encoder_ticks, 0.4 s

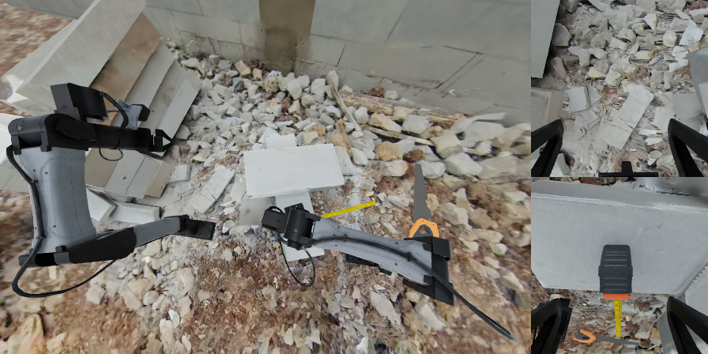R joints 80 110 94 -83 7 -31, 77 -81 228, 10 -16 -98, 93 38 4, 98. L joints 13 77 98 -83 6 10, 279 445 417, 49 -1 -87, 1 -100 1, 98. Camera 47 7 832, 32 11 -94, 13 -99 -7
2959,3298,3119,1108,2132,1693,98,2192,2923,3164,1108,2122,2165,98

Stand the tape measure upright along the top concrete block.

2950,3286,3009,1224,2134,1680,98,2192,2923,3164,1108,2122,2165,98
